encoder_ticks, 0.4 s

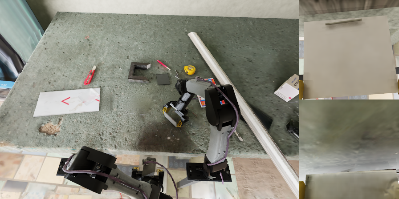R joints 18 118 78 -68 -29 60, 261 -140 31, -41 38 -83, -73 -69 4, 90. L joints -108 119 70 -53 -37 -109, -4 -17 -1, 63 -3 -78, -6 -100 -1, 90. Camera -125 -12 835, 53 0 -84, 3 -100 2
2252,3386,2934,1269,1715,2736,90,814,3401,2846,1441,1623,809,90

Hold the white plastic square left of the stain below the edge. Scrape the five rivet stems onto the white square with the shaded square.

2252,3386,2934,1269,1715,2736,75,831,3392,2833,1456,1620,829,76
